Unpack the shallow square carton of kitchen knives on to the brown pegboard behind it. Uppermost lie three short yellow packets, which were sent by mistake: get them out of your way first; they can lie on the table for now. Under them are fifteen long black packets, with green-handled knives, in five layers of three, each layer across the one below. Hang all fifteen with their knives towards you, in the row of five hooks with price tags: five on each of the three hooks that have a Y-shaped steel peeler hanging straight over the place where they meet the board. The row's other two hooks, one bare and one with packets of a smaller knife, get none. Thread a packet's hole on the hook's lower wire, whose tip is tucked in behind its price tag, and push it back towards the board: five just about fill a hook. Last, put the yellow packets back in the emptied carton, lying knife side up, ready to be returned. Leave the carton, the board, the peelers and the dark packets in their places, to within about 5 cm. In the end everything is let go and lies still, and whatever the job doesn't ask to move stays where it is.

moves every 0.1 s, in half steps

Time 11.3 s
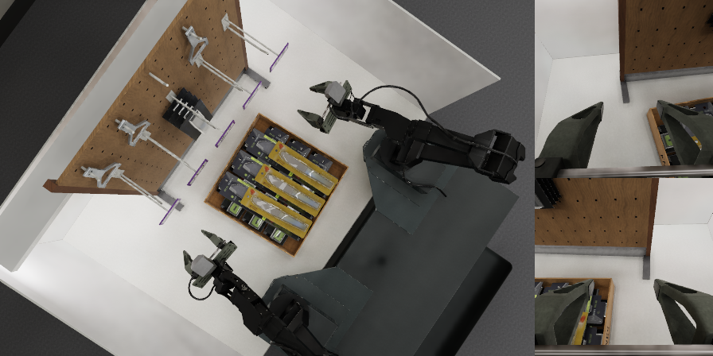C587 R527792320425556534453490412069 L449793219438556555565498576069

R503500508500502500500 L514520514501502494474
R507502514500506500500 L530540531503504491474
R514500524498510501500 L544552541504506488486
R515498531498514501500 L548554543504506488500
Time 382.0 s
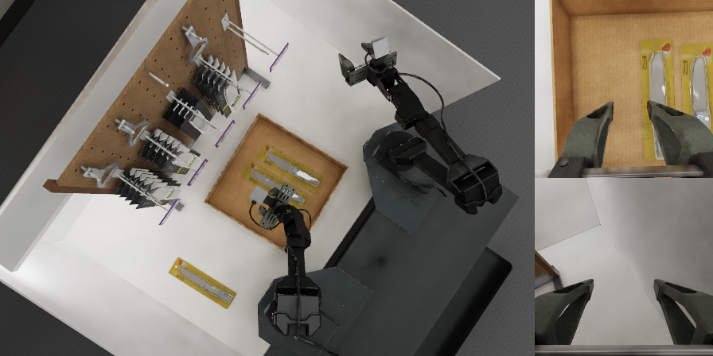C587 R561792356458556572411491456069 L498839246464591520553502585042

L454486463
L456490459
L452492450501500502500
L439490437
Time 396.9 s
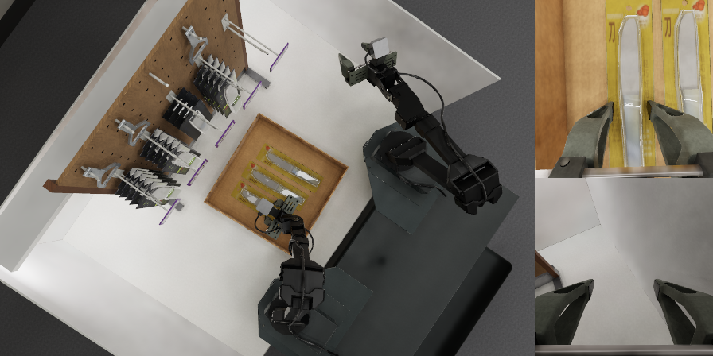C587 R561792356458556572411491456069 L504856239464591520553502585042

hold
hold
hold
L503478501
L503458501
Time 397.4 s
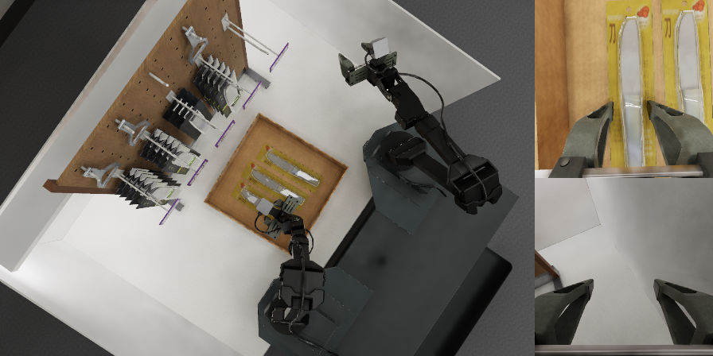C587 R561792356458556572411491456069 L504855239464591520553503585042

L503426501
L503406501
L502390484
L501380468
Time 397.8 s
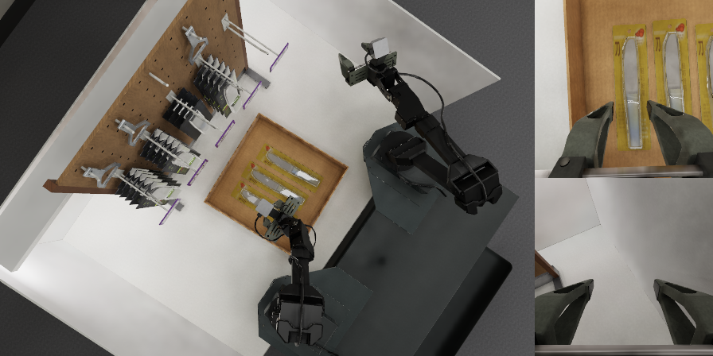C587 R561792356458556572411491456069 L503838237463591520554503584042

L500376460
L498378453
L498392461
L499406469
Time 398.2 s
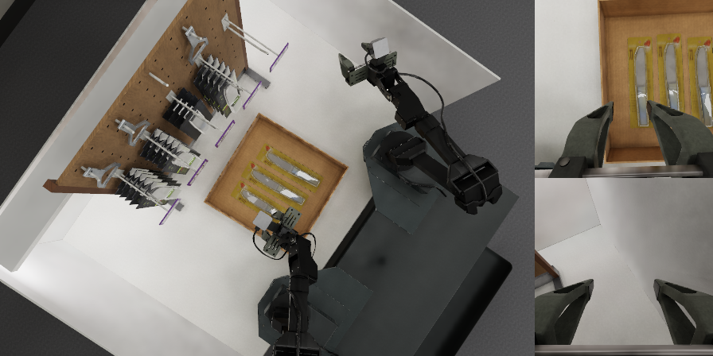C587 R561792356458556572411491456069 L502819229463591520553503585042

L500442486
L501468502
L502486511
L502488513
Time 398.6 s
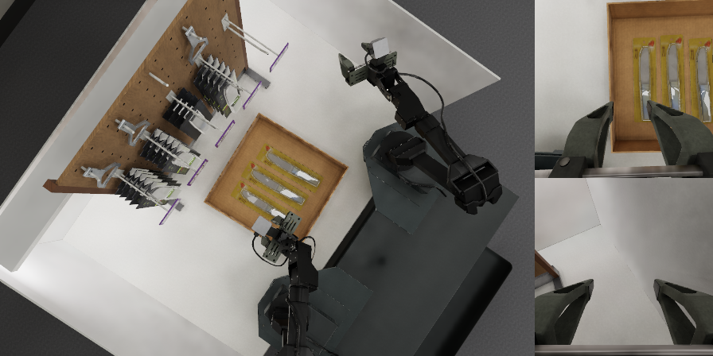C587 R561792356458556572411491456069 L502814226463591519552503585042

L503488515
L503490515
L502492511
L500496507
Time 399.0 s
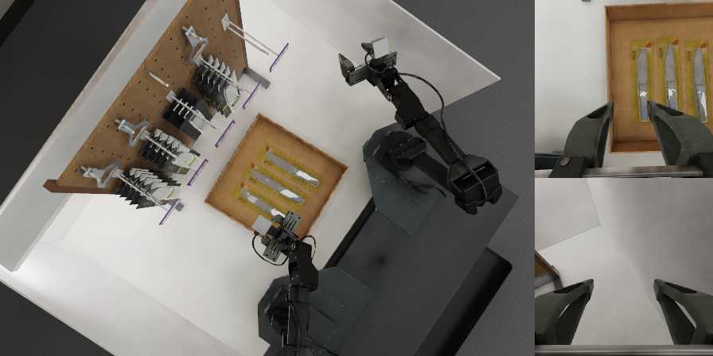C587 R561792356458556572411491456069 L502813228463591520552502585042

L501498504
hold
hold
hold
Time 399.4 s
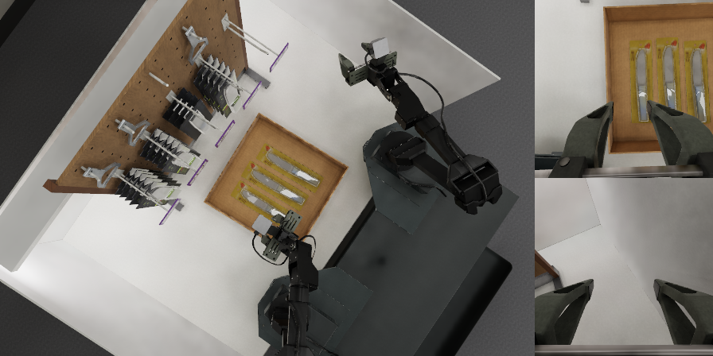C587 R561792356458556572411491456069 L502813228463591521553502585042

hold
hold
hold
hold
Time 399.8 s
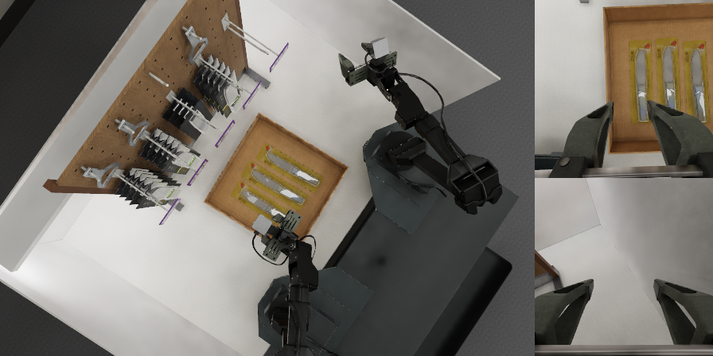C587 R561792356458556572411491456069 L502813228463591521553502585042

hold
hold
hold
hold
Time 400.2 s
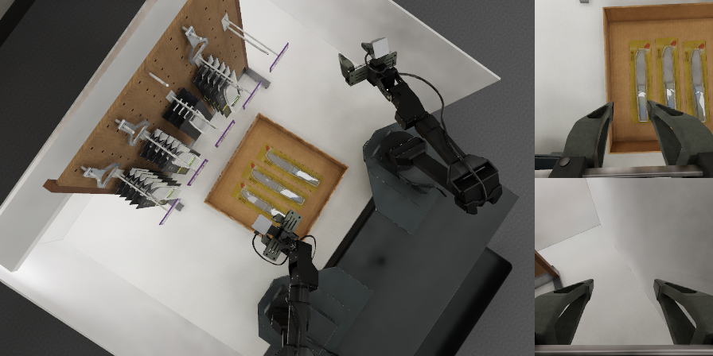C587 R561792356458556572411491456069 L502813228463591521553502585042

done
